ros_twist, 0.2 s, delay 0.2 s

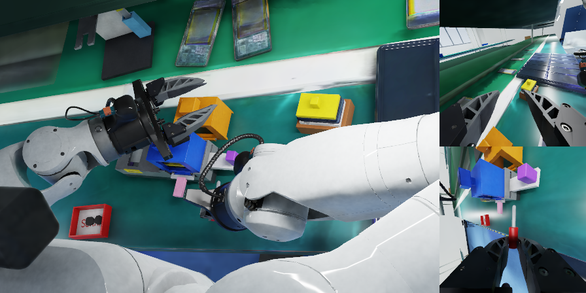R 184 76 86, 3 72 -69, -3 -69 -72, 15. L 362 88 167, 54 -79 -30, -84 -52 -14, 45. Camera 19 -339 817, 32 48 -82, 17 -88 -45

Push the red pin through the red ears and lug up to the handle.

right_twist: {linear: {x: 0.000, y: 0.000, z: 0.000}, angular: {x: 0.00, y: 0.00, z: 0.00}}
right_gripper: {position: 0.000}
left_twist: {linear: {x: 0.031, y: 0.044, z: -0.033}, angular: {x: 0.11, y: 0.16, z: -0.49}}
left_gripper: {position: 0.046}
